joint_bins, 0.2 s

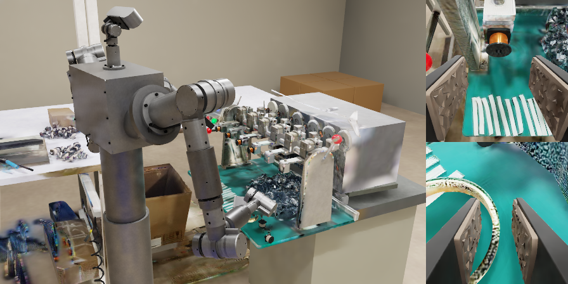R joints 93 -97 -103 -89 37 36 -27, 434 -148 21, 59 49 -64, 64 -77 0, 22. L joints 73 108 -77 -118 6 84 -20, 513 291 255, 69 -15 -71, -21 -98 1, 46. Camera -563 -1214 843, 55 76 -34, 81 -59 0

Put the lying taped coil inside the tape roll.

129 129 128 128 129 128 128 70 128 128 128 128 128 128 128 149
